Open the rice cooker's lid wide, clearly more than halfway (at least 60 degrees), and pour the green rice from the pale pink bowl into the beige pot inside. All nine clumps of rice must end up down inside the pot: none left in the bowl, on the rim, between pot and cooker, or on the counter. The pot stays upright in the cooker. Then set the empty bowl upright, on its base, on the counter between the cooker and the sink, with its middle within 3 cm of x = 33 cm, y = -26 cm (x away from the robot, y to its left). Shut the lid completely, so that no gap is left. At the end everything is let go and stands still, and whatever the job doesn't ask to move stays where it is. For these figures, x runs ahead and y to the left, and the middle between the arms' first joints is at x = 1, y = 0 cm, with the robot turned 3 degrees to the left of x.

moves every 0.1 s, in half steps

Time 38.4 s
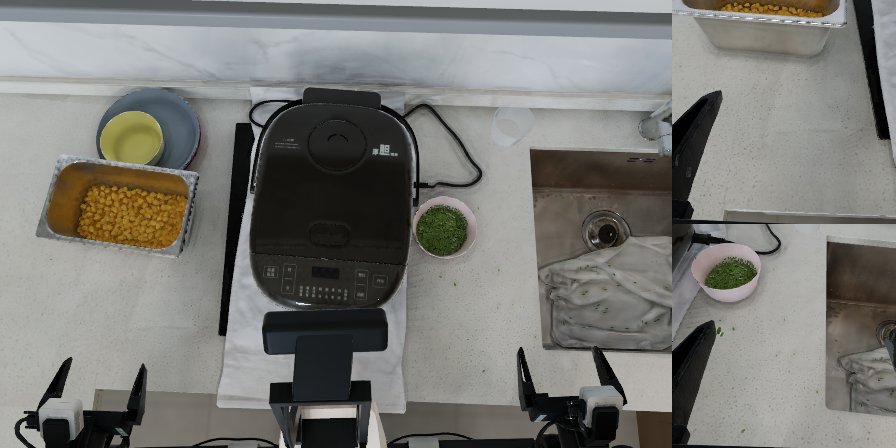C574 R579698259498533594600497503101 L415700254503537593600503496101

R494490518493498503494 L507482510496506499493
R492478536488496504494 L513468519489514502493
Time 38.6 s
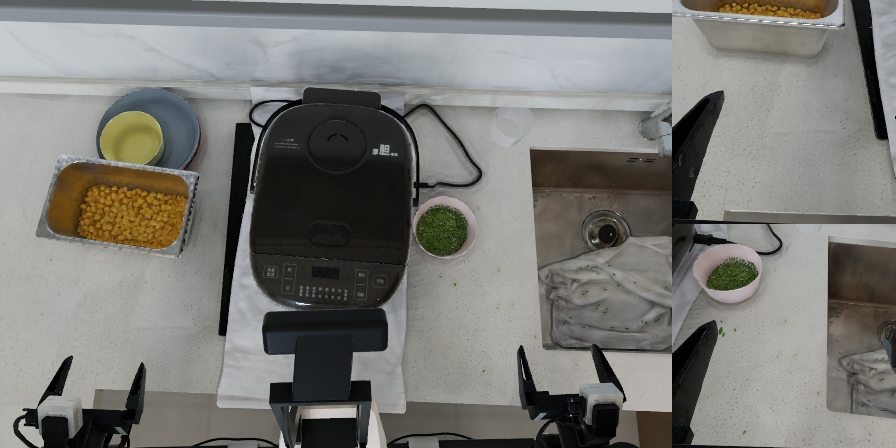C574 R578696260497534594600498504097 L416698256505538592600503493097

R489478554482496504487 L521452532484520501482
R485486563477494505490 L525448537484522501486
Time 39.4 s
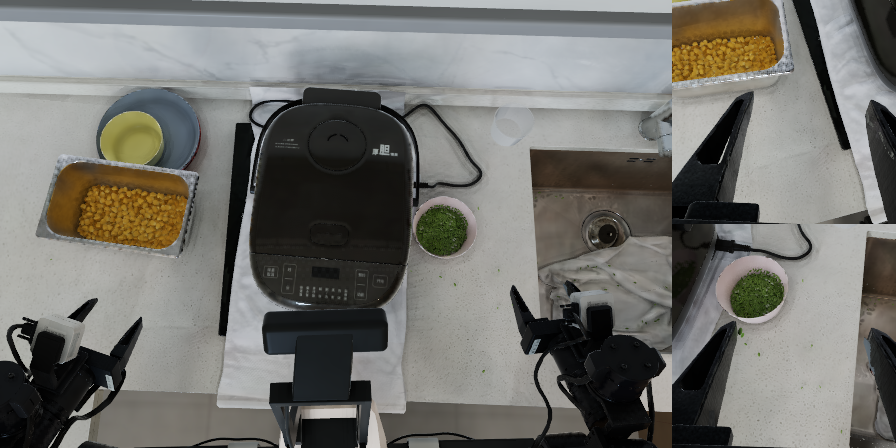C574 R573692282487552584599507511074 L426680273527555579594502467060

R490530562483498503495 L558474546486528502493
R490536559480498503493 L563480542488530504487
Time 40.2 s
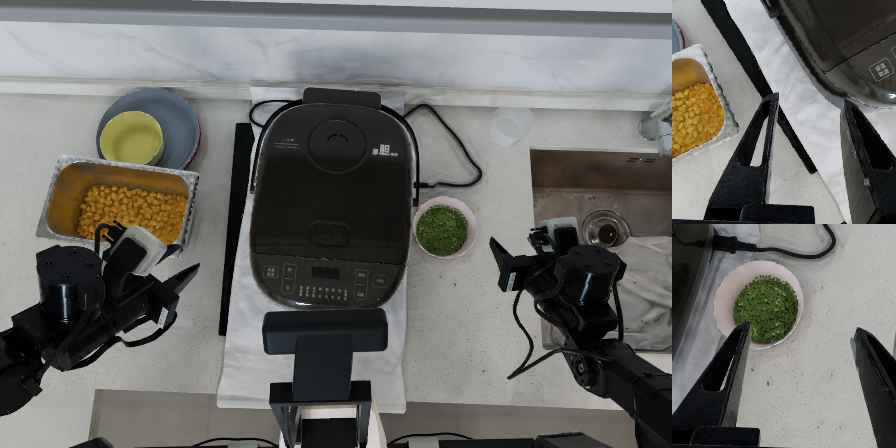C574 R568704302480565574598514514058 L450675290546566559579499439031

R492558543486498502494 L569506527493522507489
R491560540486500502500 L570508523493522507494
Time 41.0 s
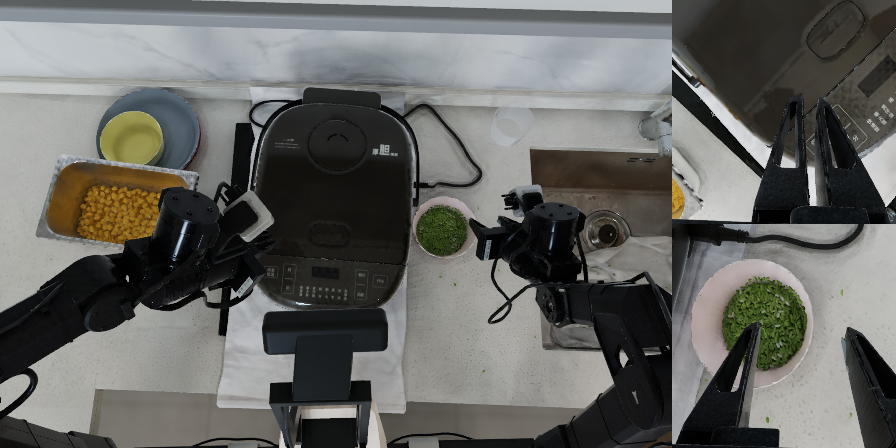C574 R564722314476573564597520514049 L478679296554573541562499421005

R499524512 L540512499498512506500
R499518509497500500500 L528510498497510505500
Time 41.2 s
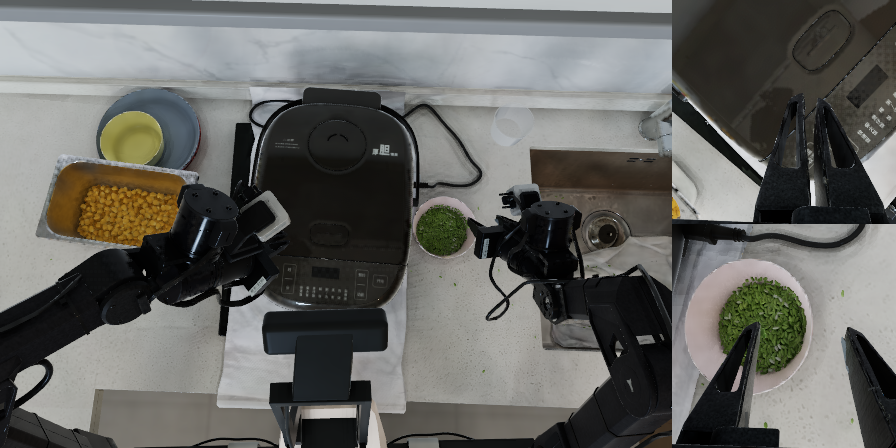C574 R564724315476574563597520514049 L482679296554574539559499419005

R500510507 L522508501499508504495
R501504506 L517508500499506504495
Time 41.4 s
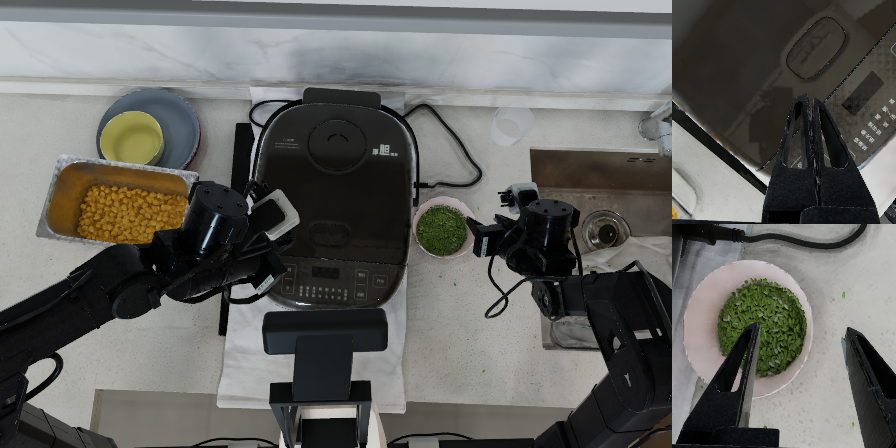C574 R563725316476574563597520514049 L484680296555575538557499418000

L515506496498506503500
L512508496498506503500
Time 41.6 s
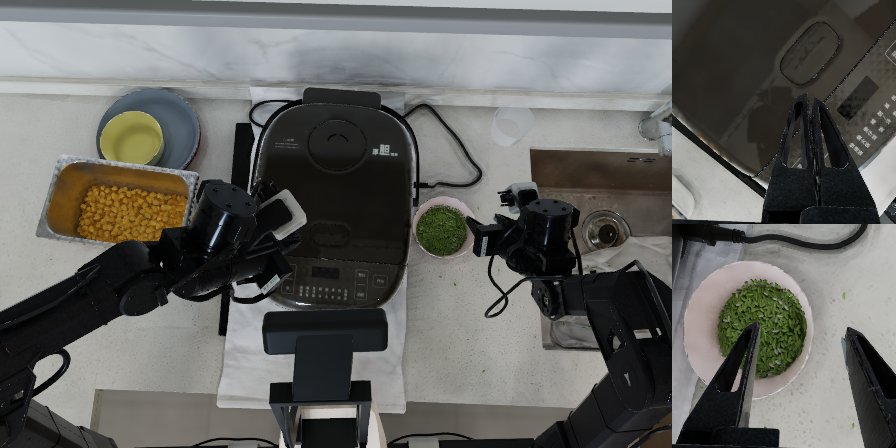C574 R563725316475574563597520514049 L486680296555575537556499417000

L511506498500506503500
L511506498500506503500
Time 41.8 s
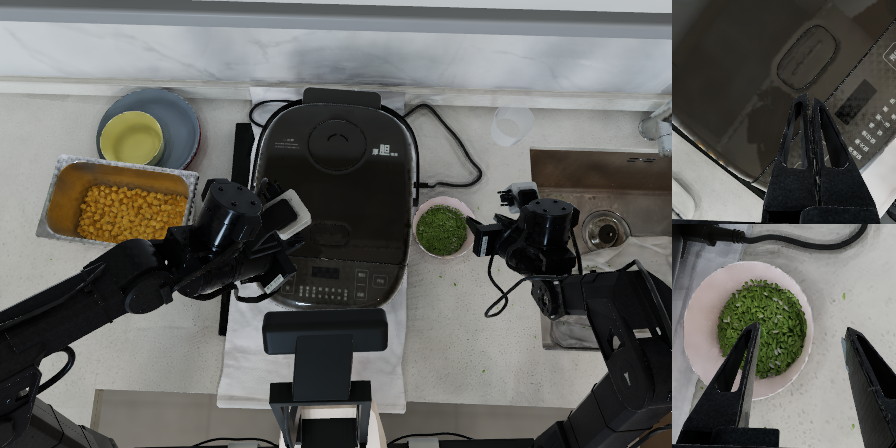C574 R563725316475574563597520514049 L487681296555575536555500417000

L512506496
L507506497
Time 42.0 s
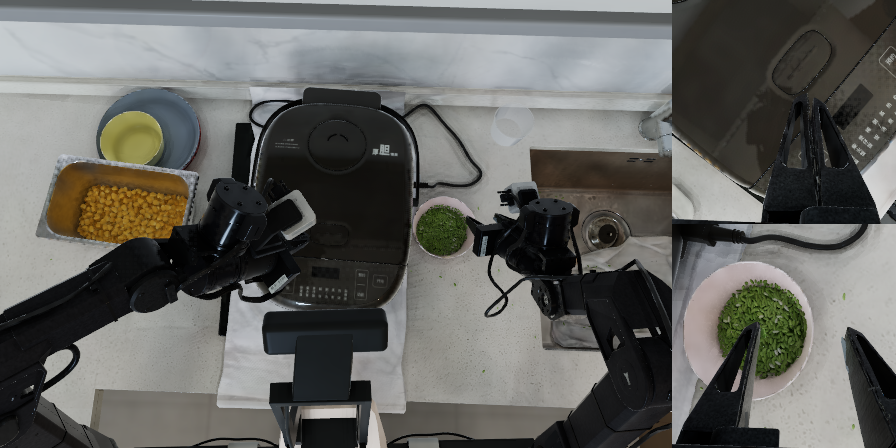C574 R563725316475574563597520514049 L488681296555575535554500416000

L501504498
L497502498
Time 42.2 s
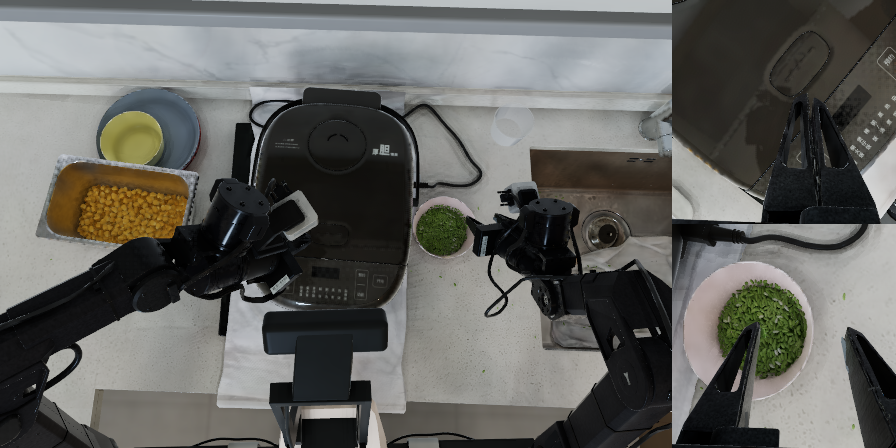C574 R563725316475574563597520514049 L489681296555575535554500416000

L496502499
L497502498
L497502498
L497502498
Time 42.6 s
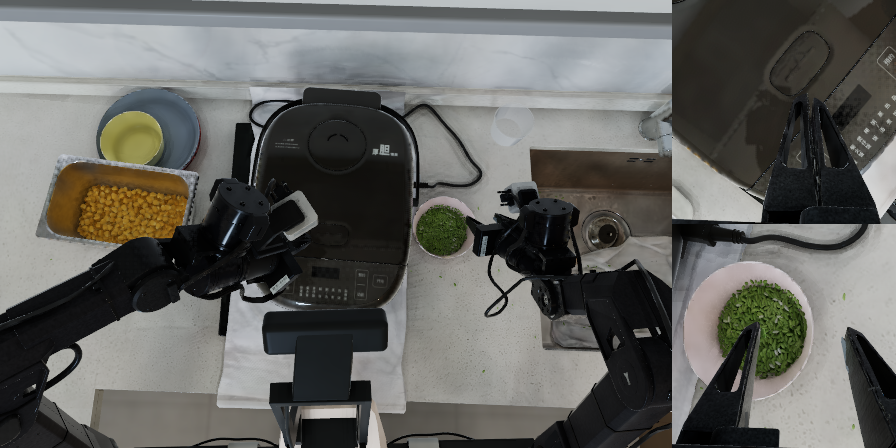C574 R563725316475574563597521514049 L489681296555576535554500416000

hold
hold
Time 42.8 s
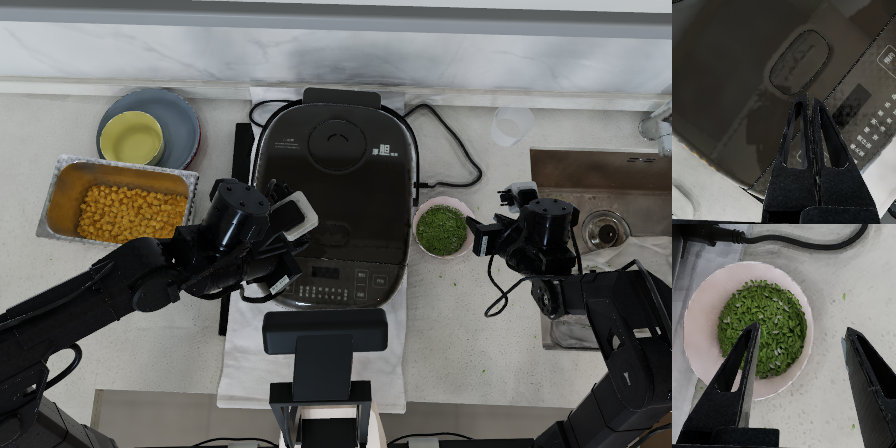C574 R563725316475574563597520514049 L488681296555576535554500416000

hold
R498518503500500500492 L510524510497500505500
R497536508500500500492 L522546521493502510500
